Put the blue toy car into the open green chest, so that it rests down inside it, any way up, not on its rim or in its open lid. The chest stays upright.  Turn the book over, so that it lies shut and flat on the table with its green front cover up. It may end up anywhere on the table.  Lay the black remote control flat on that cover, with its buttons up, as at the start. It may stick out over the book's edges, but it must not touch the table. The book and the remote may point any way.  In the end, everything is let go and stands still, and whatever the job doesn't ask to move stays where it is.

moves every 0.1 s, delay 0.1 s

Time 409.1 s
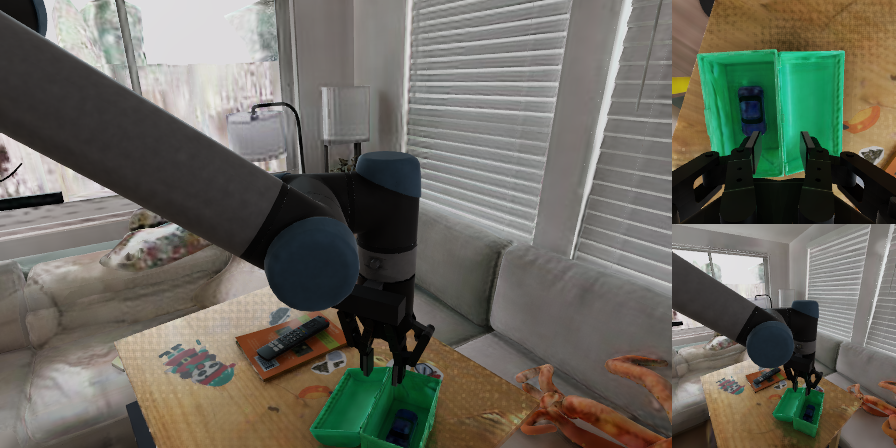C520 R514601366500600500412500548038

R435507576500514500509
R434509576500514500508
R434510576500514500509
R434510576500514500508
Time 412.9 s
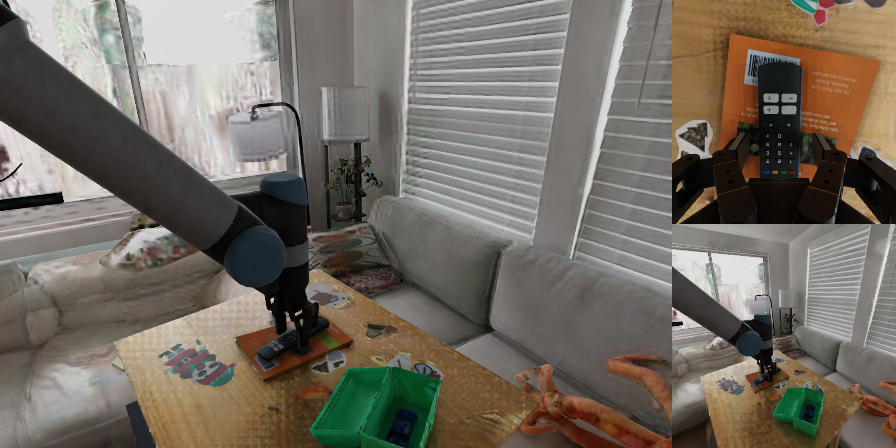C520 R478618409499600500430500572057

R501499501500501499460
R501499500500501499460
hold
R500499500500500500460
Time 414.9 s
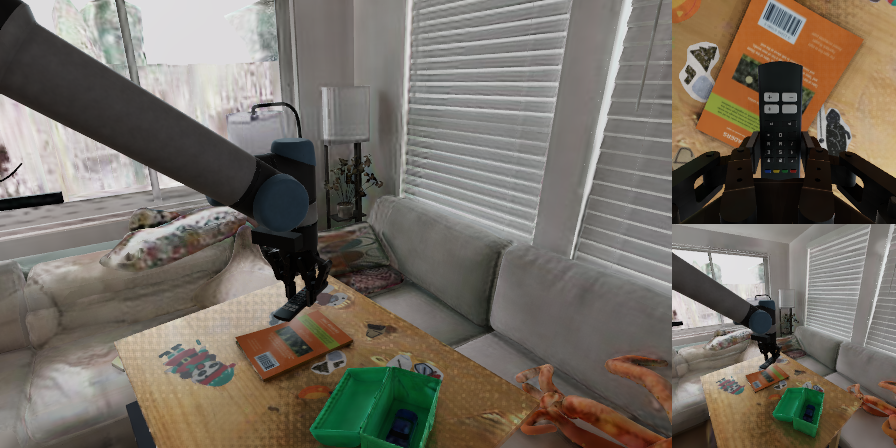C520 R482605425500600500409500541035

R527503601500432500490
R524512591500438500490
R521520581500445500490
R514533557500461500490
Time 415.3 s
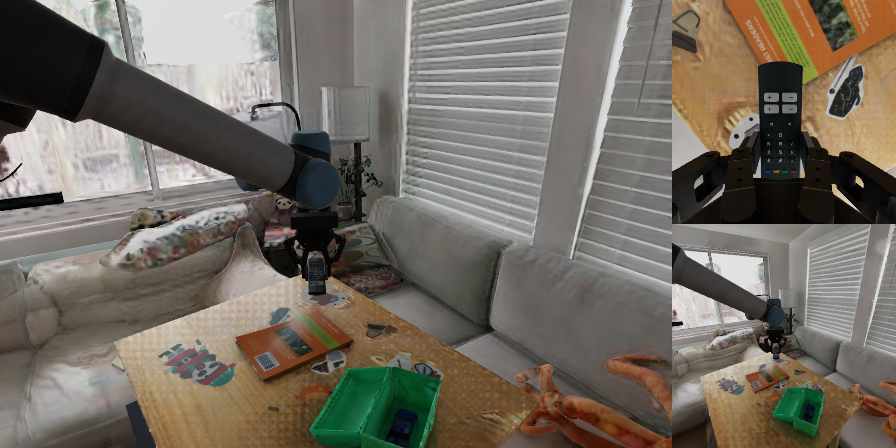C520 R489605448500600500401500487035

R509543537500475501490
R505544521500486501490
R502541511500493501490
R501530505500497500490
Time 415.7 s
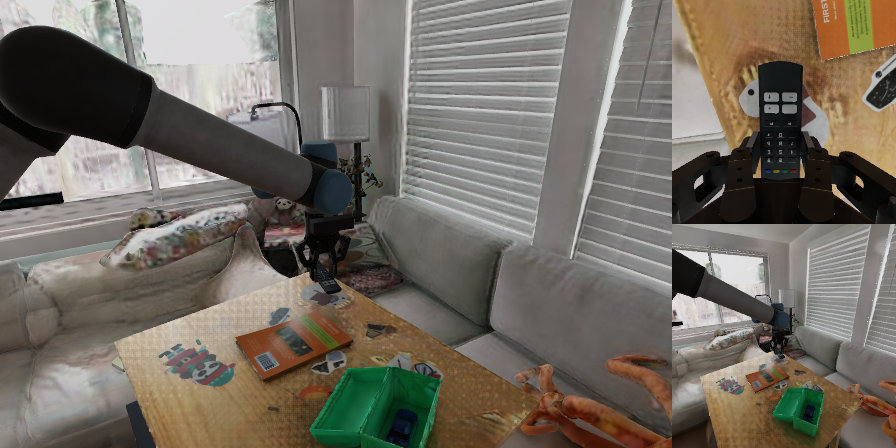C520 R491613459500600500408500462035

R500521503
R500513501
R500509501
R500507500
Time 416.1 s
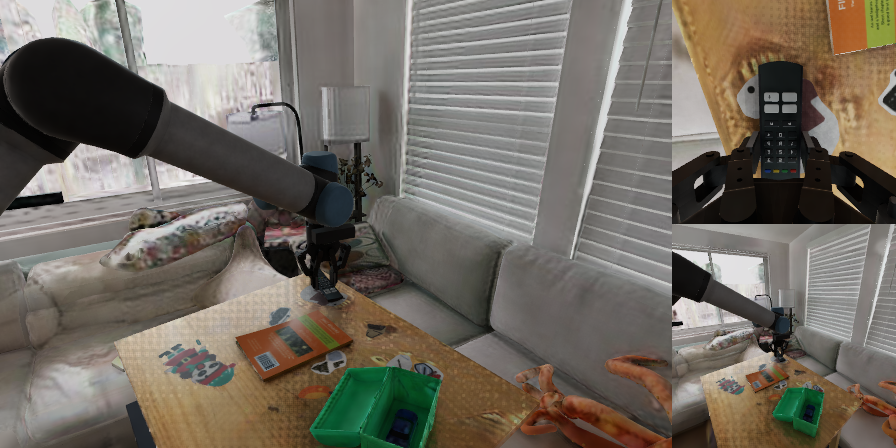C520 R492618460500600500408500460035

R500506500
R499505500
R499503500
hold
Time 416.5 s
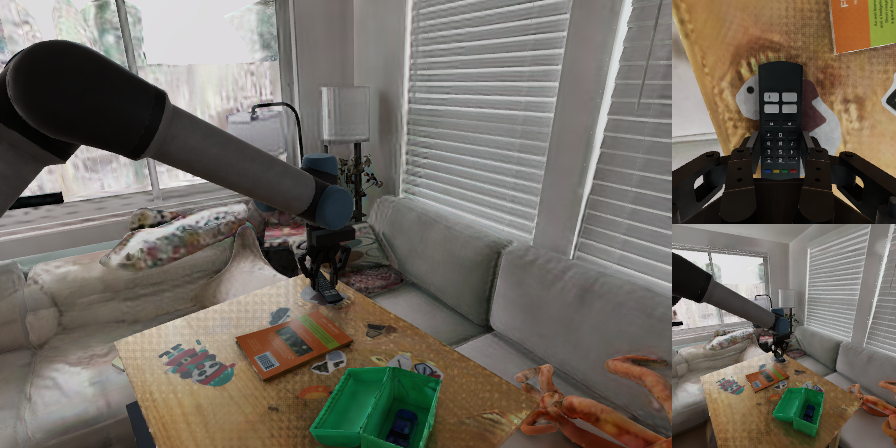C520 R492619460500600500408500460035

hold
hold
hold
R500499500500500500522
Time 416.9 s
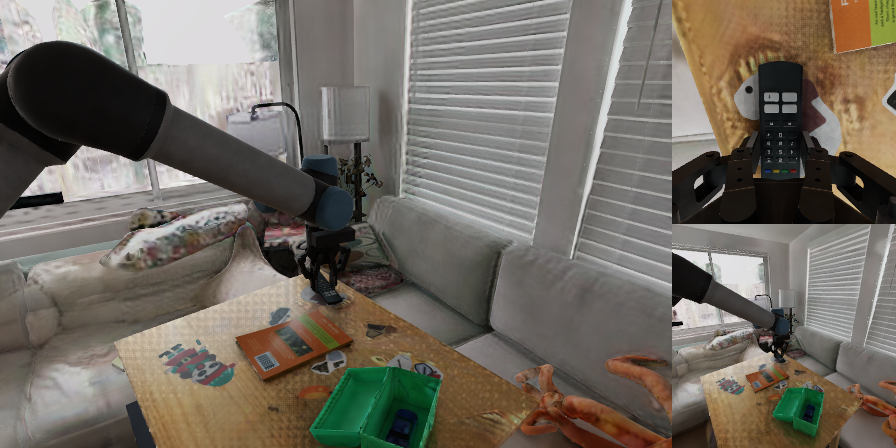C520 R492619460500600500408500460035

R500499500500500500522
R500499500500500500522
R500499500500500500522
R500499500500500500517
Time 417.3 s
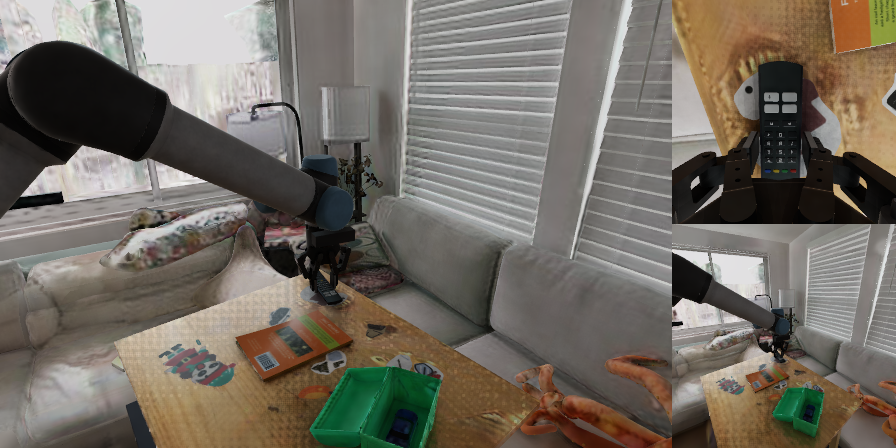C520 R492619460500600500408500460046

hold
hold
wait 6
R501484498
R501469496
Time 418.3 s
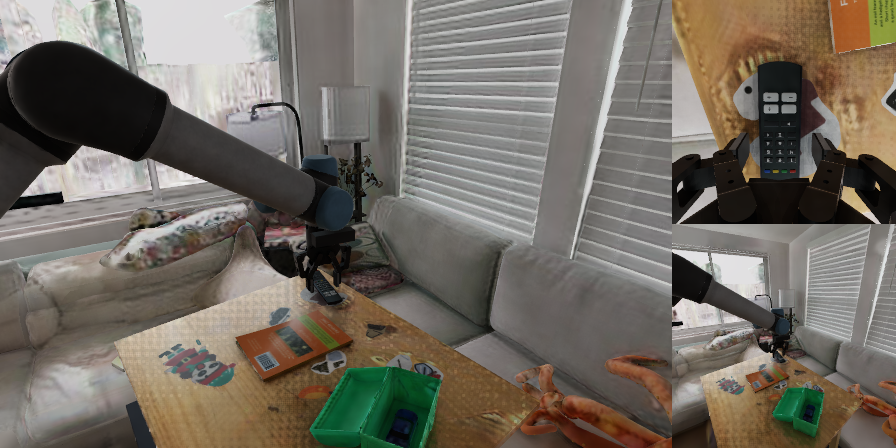C520 R491619460500600500408500460056

R501464488500511500500
R501462480500523500500
R502471468500538500500
R502480459500551500500
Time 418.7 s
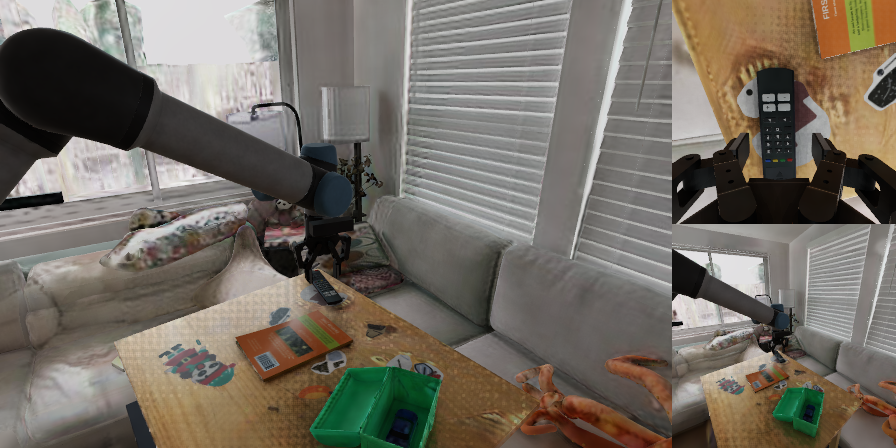C520 R491612458500600500406500467056

R502489451500559500506
R502495447500564500506
R503498444500566500509
R503499443500567500509
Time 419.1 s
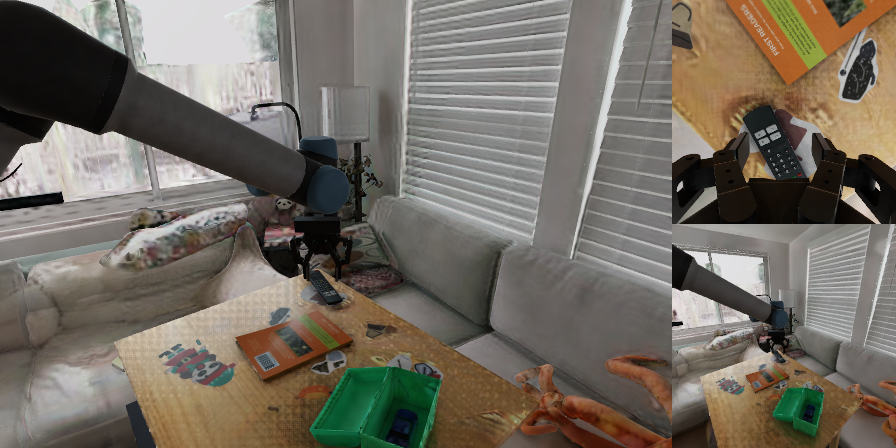C520 R491608448500600500401500512059

R502500442500567500507
R502500442500567500506
R502501442500568500506
R502501442500568500505
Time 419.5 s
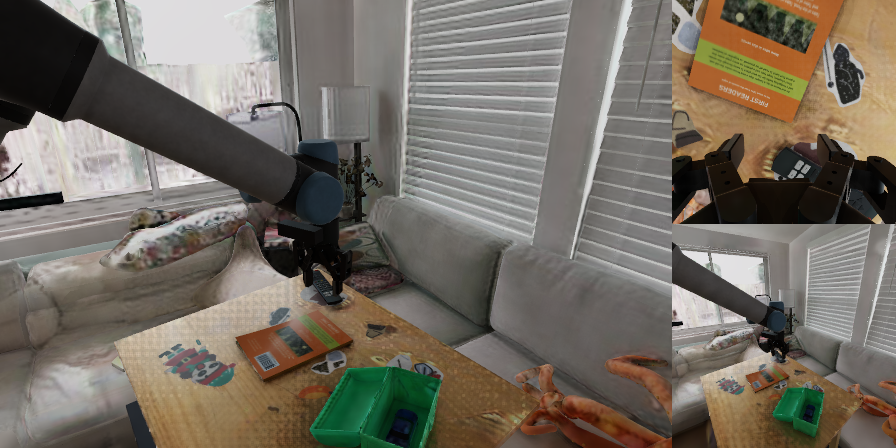C520 R492608435500600500422500562067

R502501442500568500505
R502501442500568500505
R502501442500568500505
R502501441500567500505
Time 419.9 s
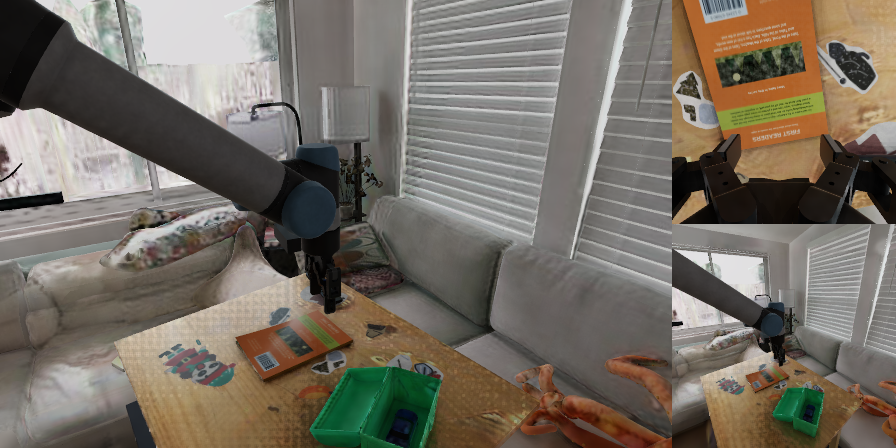C520 R492607421500600500467500595072

R502501441500567500505
R501501441500567500505
R501501443500566500505
R501500444500565500505
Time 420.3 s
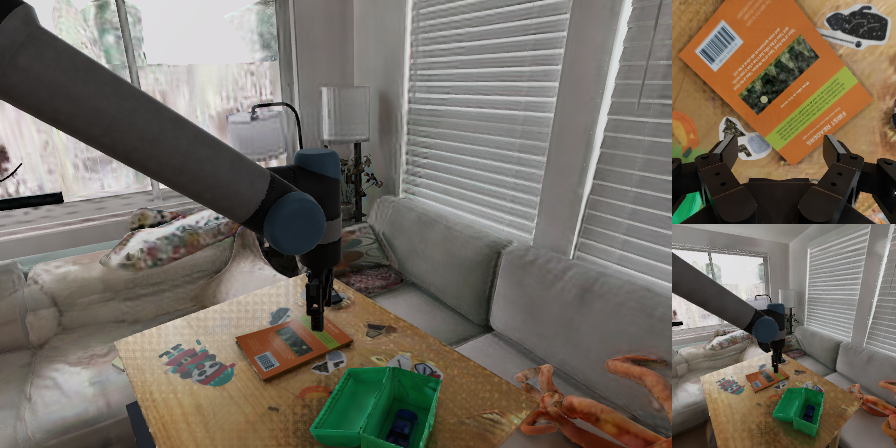C520 R492607406500600500529500596078

R501500450500558500500
R501500456500552500500
R501501465500540500500
R501501473500531500500
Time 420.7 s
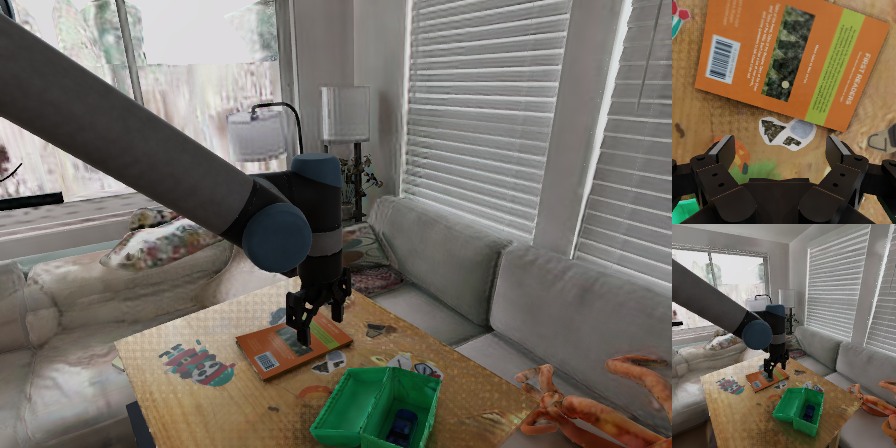C520 R493607395500600500570500572080

R501501481500522500500
R501501486500516500500
R500501490500510500500
R500501493500506500500
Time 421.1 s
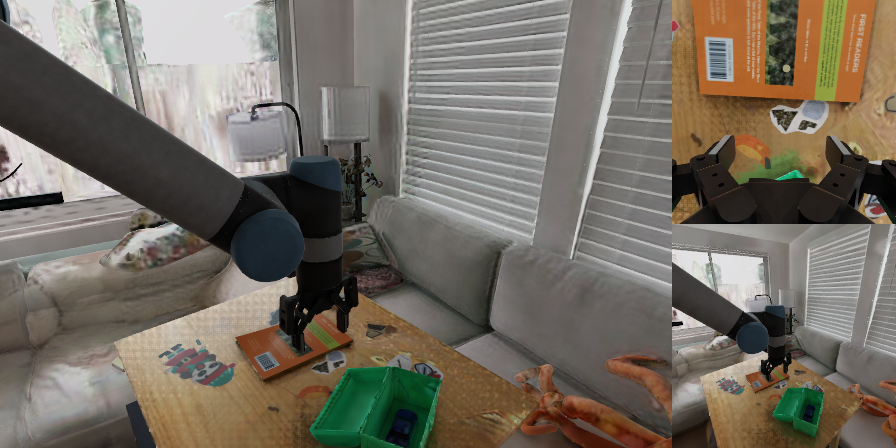C520 R493607391500600500580500560080

R500501495500503500500
R500501497
R501501497
R501501498
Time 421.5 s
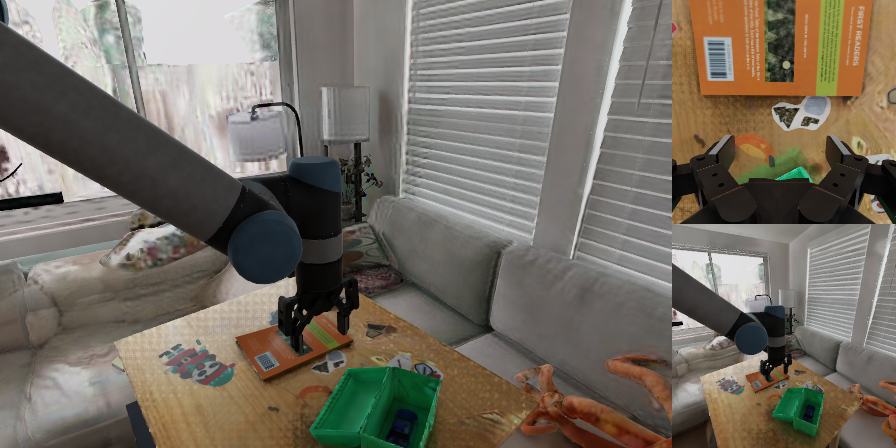C520 R493607390500600500582500557080

R501501498
hold
hold
hold
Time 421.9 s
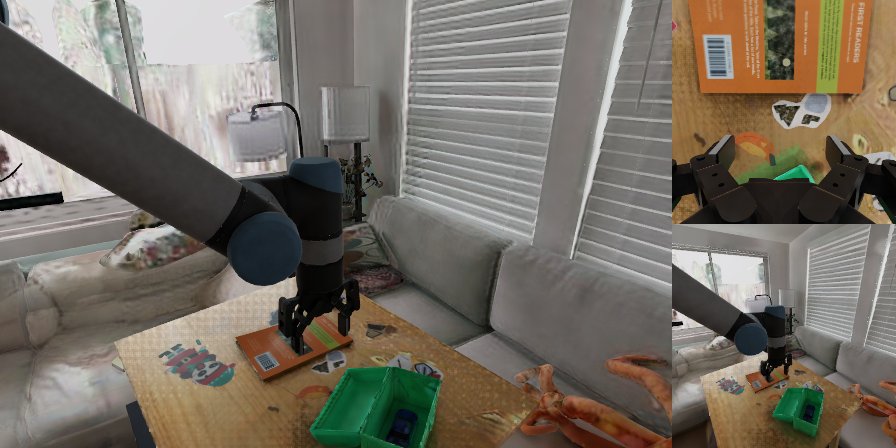C520 R493607390500600500583500556080

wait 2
R499512501
R499524501
R498533502
R498539503
R496536505
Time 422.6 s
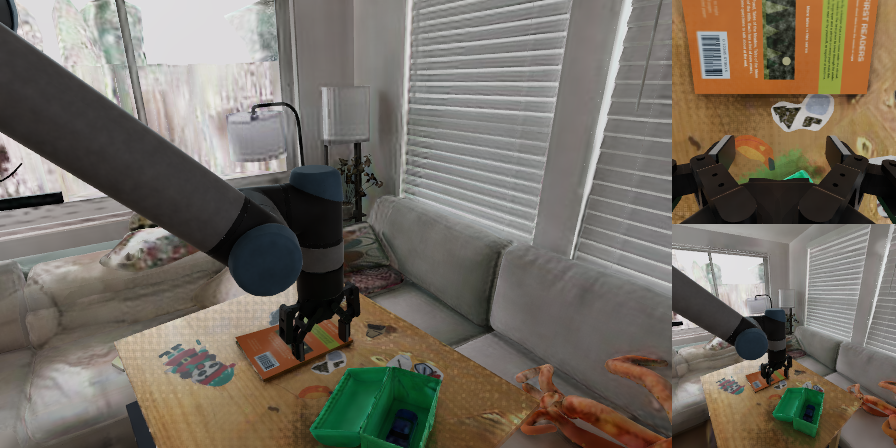C520 R493612390500600500583500556080

R495533507
R493526510
R490521513
R488515517
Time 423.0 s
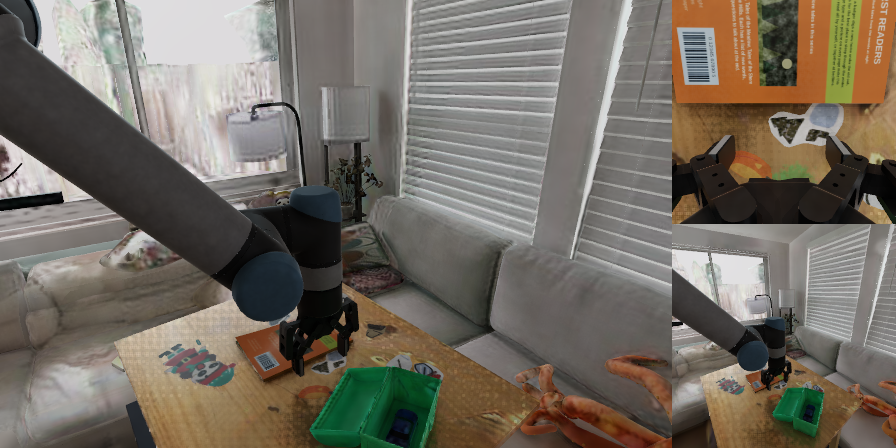C520 R492619391500600500583500556080

R487511519
R485507523
R483505526500498500500
R480503531500497500500
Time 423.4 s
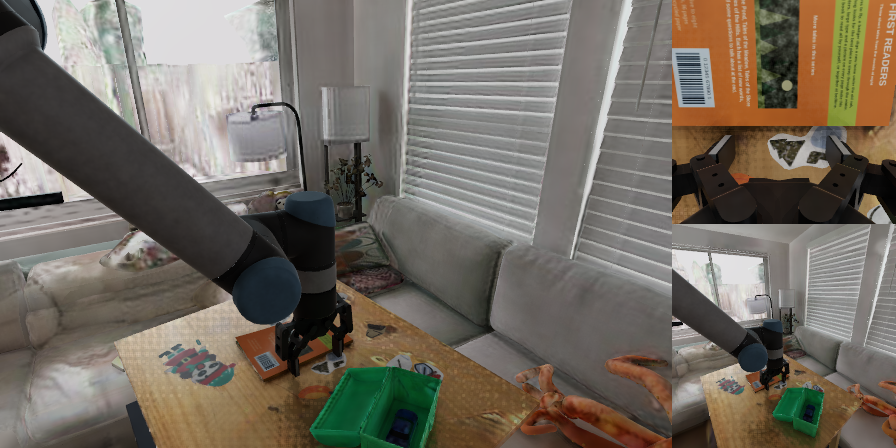C520 R490622395500600500583500556080

R478502534500496500500
R477501537500496500500
R476501538500495500500
R476501539500495500500
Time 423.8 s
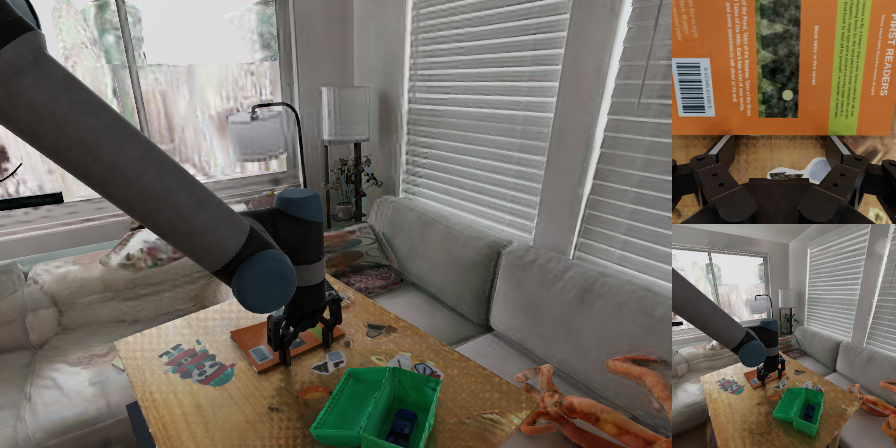C520 R485622402500600500581500558080

R475501539500495500500
R475500538500496501500
R474500538500496501500
R474500538
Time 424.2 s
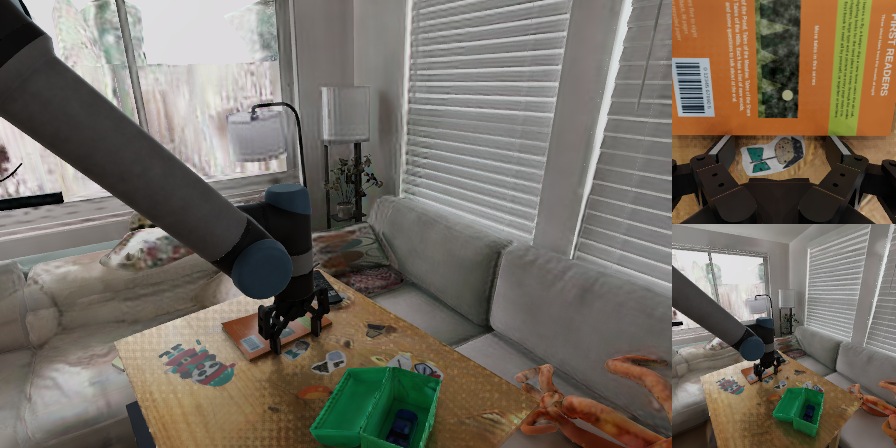C520 R478622412500600500579500562080

R473500537
R472501537
R471501537
R471501537
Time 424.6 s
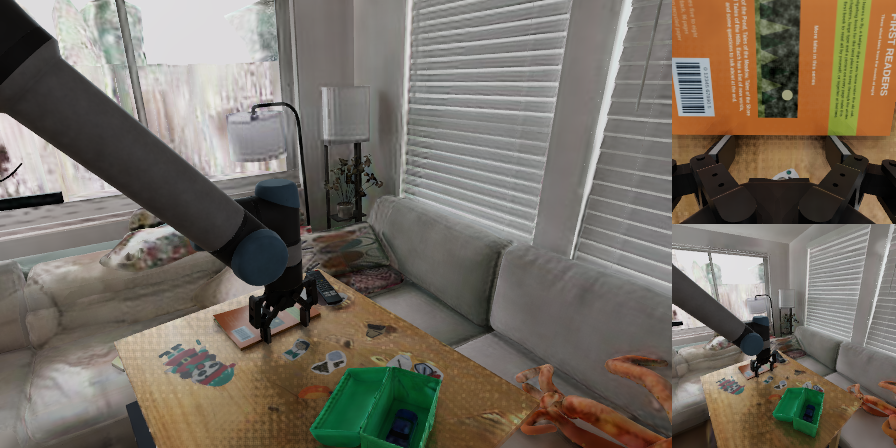C520 R472622420500600500578500563080

R471500537
R471500536
R471500536
R474500532
